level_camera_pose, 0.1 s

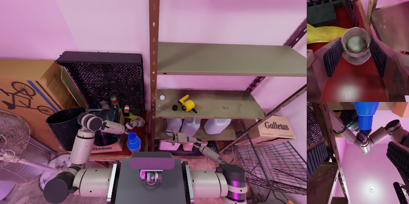R 129 948 406, -96 -27 1, -1 0 -100, 75. L -90 1031 594, 17 78 60, 96 0 -28, 37. Camera 1147, 2 78 62, 100 -3 0
R532737351404473501499500400075 L478758398517578560596500472037

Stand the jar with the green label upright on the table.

L478760399517579559596500472000
